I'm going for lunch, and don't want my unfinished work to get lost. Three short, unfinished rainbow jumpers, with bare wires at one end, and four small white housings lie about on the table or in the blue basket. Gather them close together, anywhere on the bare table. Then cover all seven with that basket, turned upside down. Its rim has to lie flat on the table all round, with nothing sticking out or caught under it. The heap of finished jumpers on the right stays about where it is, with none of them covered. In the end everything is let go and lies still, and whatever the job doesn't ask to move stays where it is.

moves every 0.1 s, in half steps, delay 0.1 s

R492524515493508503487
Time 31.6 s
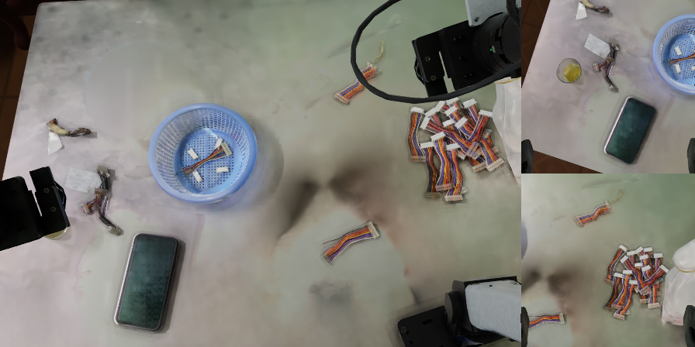C568 R545644335483588544594501535098 L416643293485588545596501529098

R483550530489516504487
R478566539485524508494
R474572538483526507487
R474570538485528508487
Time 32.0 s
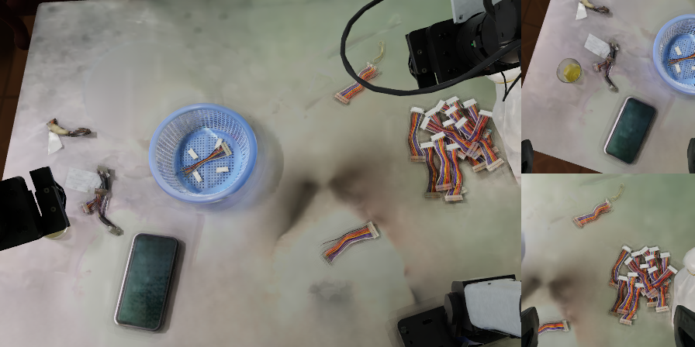C568 R542653341484591539596506527079 L416643293485588545596501529098

R473570540485530508494
R481554529487524506500
R481554529487526506487
R478556535489526504487
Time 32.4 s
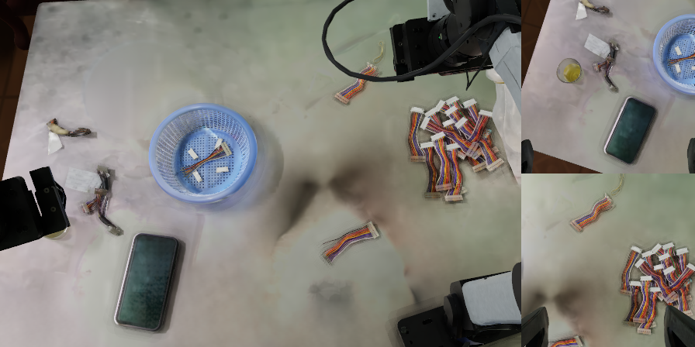C568 R539663347485593534598510515067 L416643293485588545596501529098

R471570540487528506494
R480558527487522504500
R480556527487524504487
R476556535489526504487
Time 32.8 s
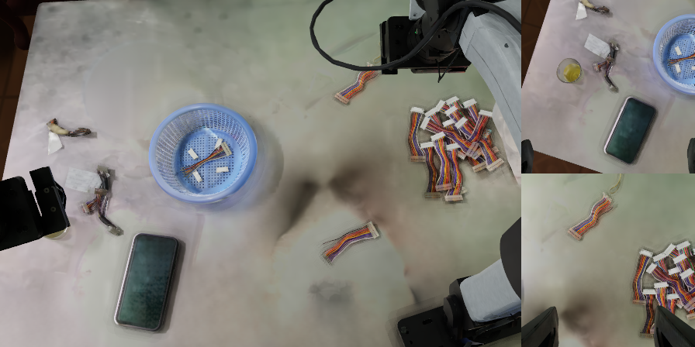C568 R535673353487595530599512504054 L416643293485588545596501529098

R471570542487528504494
R479556531490524502500
R479552531490526502500
R476552537490528502500
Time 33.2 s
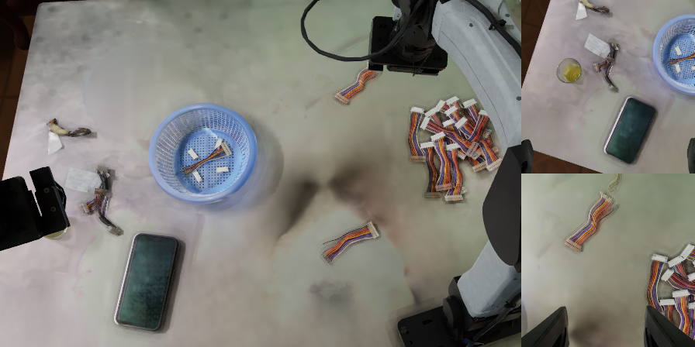C568 R532684358489597524599513492049 L416643293485588545596501529098

R473554542490528502500
R470550548490534502500
R470540552491538503500
R477522543495532503500
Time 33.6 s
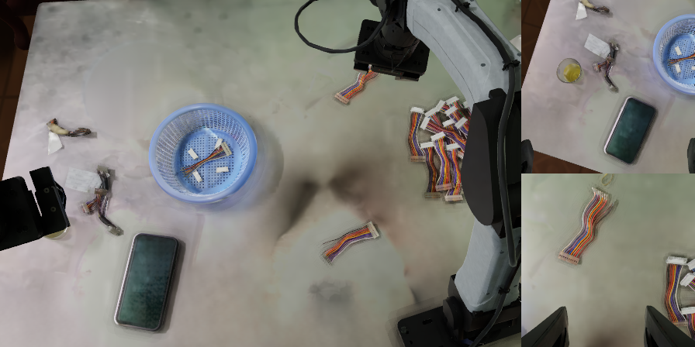C568 R528695364492599515596512476049 L416643293485588545596501529098

R481524533494534501500
R481520531492536501500
R482514527494530499500
R484516524492532499500
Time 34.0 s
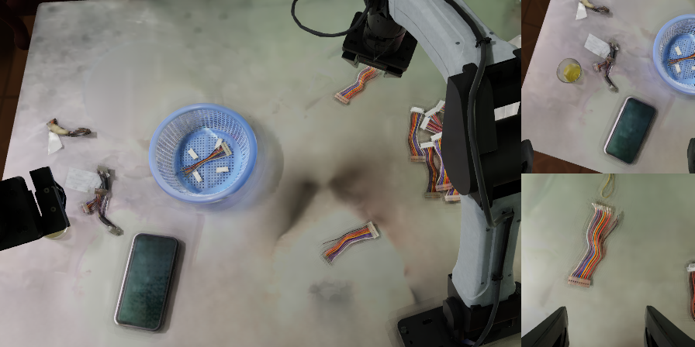C568 R526701368494599510591510461049 L416643293485588545596501529098

R486512522492532499500
R486510524494530499500
R487512520492530497500
R487508518492530497500
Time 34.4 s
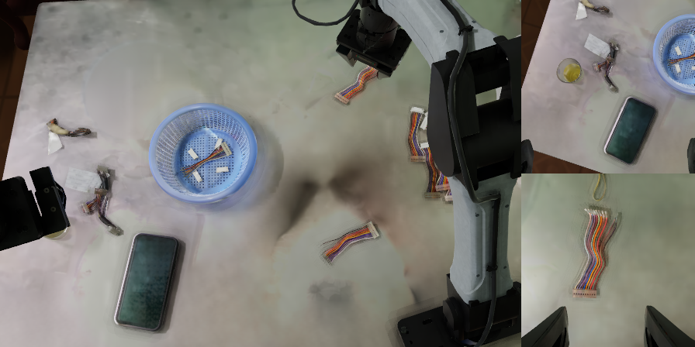C568 R525704369496600504585505448049 L416643293485588545596501529098

R487508520494530497500
R487504516498524498500
R487506516498520498500
R488506514498518498500
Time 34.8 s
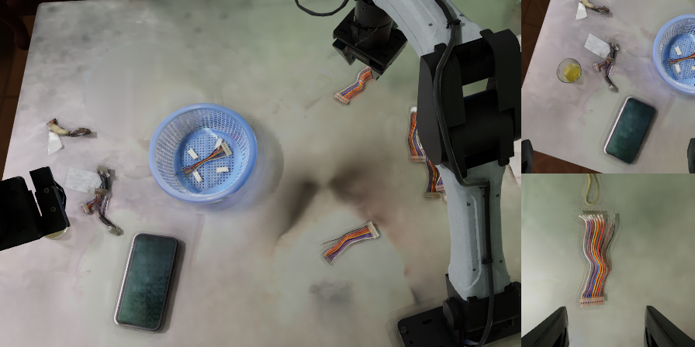C568 R524706371497600500578502438049 L416643293485588545596501529098

R490506515498514498500
R492502511500508498500
R493498509
R493496509
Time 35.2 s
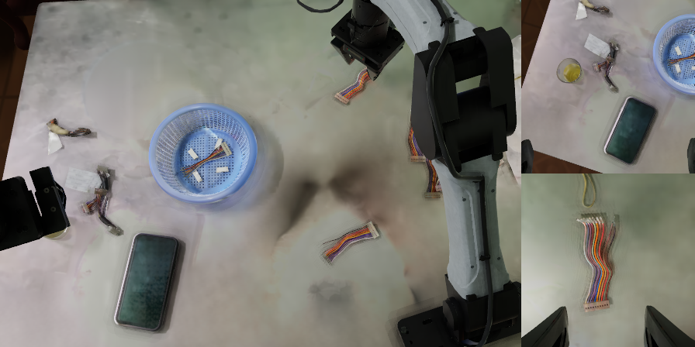C568 R524707372498600498575500434049 L416643293485588545596501529098

R493496509
R493496509
R493498505
hold
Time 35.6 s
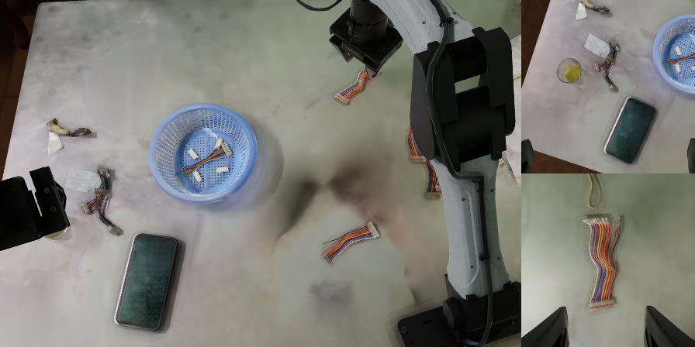C568 R523706373498600500575501433049 L416643293485588545596501529098

hold
hold
hold
hold
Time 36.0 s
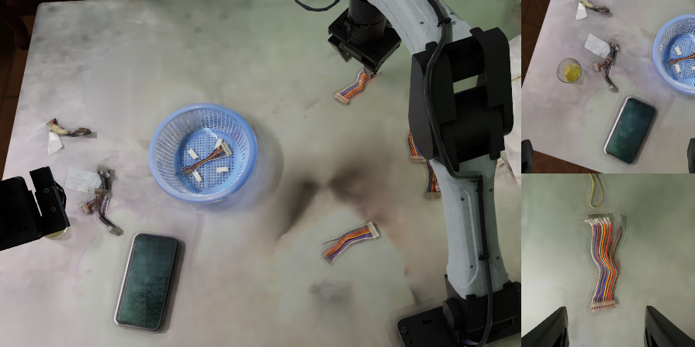C568 R523707373498600500574501433049 L416643293485588545596501529098

R502520500500504500500
R504542501500506500500
R507558497498508498500
R512564486492508497500
R512558486492508497500
R510540487494506499500
